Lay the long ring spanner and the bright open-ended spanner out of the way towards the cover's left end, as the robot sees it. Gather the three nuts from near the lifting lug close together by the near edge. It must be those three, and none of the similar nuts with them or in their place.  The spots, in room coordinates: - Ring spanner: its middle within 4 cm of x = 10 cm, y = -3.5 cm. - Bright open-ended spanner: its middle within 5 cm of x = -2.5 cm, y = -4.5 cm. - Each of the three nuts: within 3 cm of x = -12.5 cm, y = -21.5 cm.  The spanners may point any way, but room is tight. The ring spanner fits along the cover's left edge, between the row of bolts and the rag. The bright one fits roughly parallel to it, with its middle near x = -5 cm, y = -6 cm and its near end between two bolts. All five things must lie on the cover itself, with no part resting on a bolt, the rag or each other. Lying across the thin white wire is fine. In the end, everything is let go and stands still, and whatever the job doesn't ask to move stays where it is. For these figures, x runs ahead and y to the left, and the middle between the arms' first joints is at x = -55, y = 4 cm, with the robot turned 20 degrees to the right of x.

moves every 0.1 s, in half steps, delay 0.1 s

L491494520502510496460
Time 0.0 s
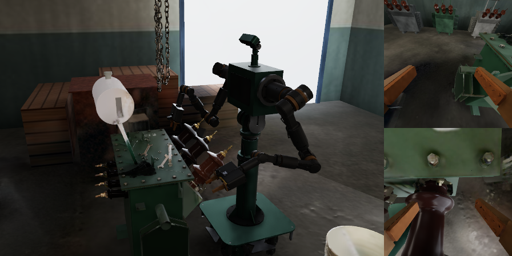C520 R464705804473596491469500595072e526695836 L517701595412537469466497594072e651695643

R498498504 L484494544505518491460
R498498504 L468482572505532483469
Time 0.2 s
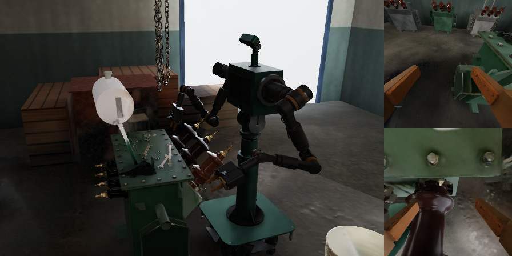C520 R464705804473596491469500595072e526695836 L516700597412540473469497595057e650695639

L455474595504542479480
L447464607502548478492
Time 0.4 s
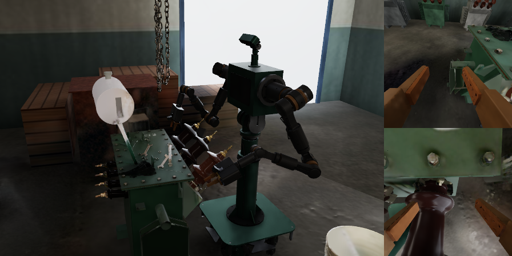C520 R464705804473596491469500595072e526695836 L512699606413547485482496598036e645696628

L446464612501552476500
L445462611497554477500
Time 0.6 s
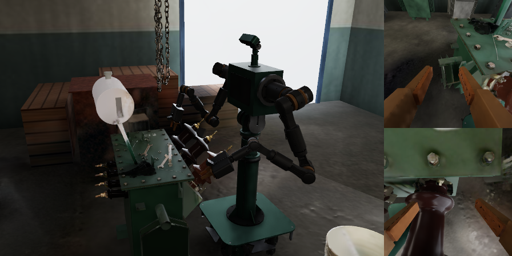C520 R464705804473596491469500595072e526695836 L507696618417555502500496600031e633696615

L444464609494552477500
L442470610491552476500
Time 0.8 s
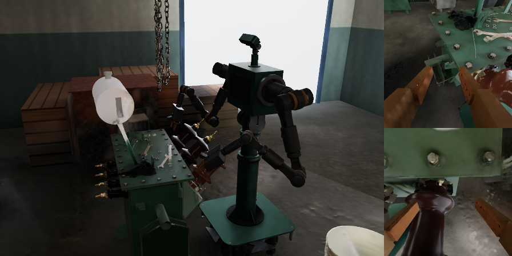C520 R464705804473596491469500595072e526695836 L502693630424563518519495598031e617693603

L441472612490552478500
L442478610485552478500
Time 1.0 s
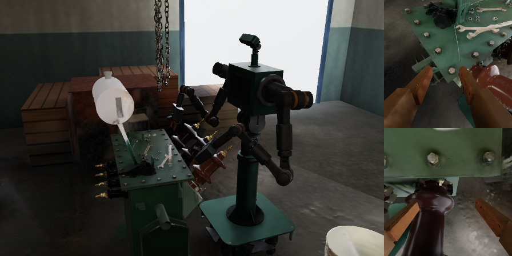C520 R464705804473596491469500595072e526695836 L496690642436571530538496592031e598688597

L442484613484552480500
L443492615482552481500
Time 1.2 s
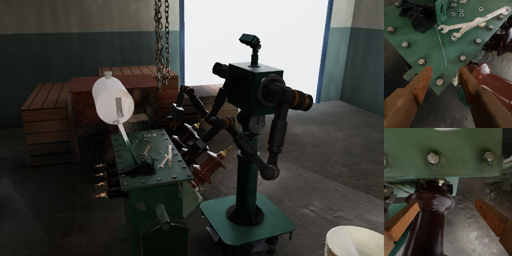C520 R464705804473596491469500595072e526695836 L491689654449578537555497583031e581680596

L443498615481554482500
L443504618479554483500
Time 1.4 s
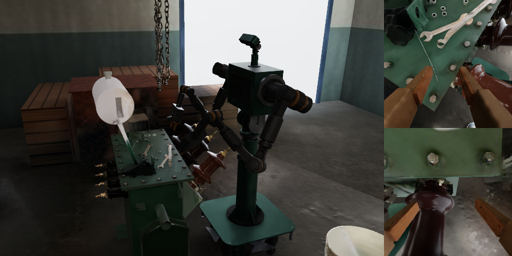C520 R464705804473596491469500595072e526695836 L485689666463584540571498571031e565672601

L445508616477552488500
L446512618476552489500
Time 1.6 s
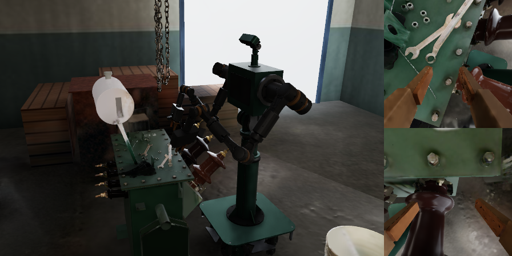C520 R464705804473596491469500595072e526695836 L479691678476589539584498555031e551663609

L447514617474552490500e415414653
L452512610477548493500e437416661
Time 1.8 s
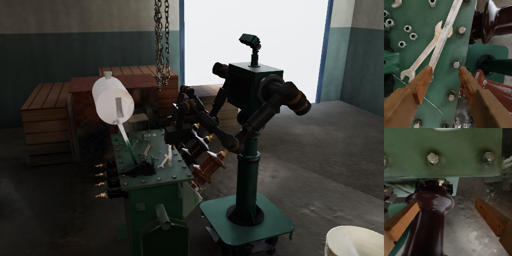C520 R464705804473596491469500595072e526695836 L473693689488594533593499537031e541653622

L460512607481544495500
L472508577484532500500
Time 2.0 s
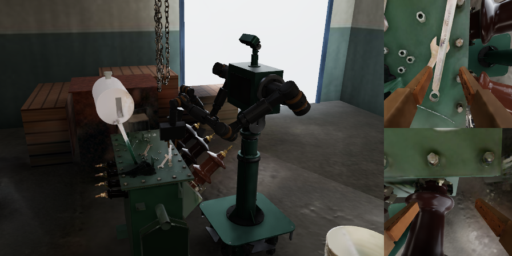C520 R464705804473596491469500595072e526695836 L468695700495596527598499520031e535644639

L483502552490520500500
L493504526494510499500e499472557
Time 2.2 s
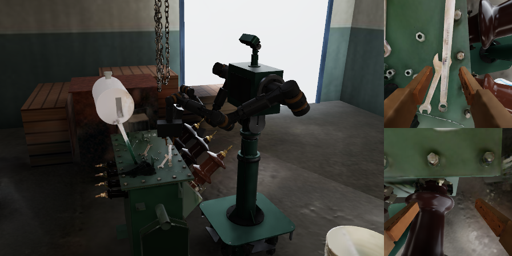C520 R464705804473596491469500595072e526695836 L466695707498597522600500509031e532635650

L499500511e504498527
L503504507
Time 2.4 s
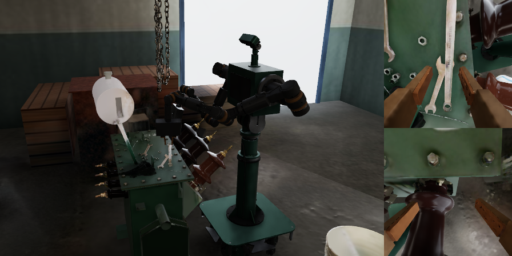C520 R464705804473596491469500595072e526695836 L464695709498598520600501507031e532632654

L504504505
L503504503
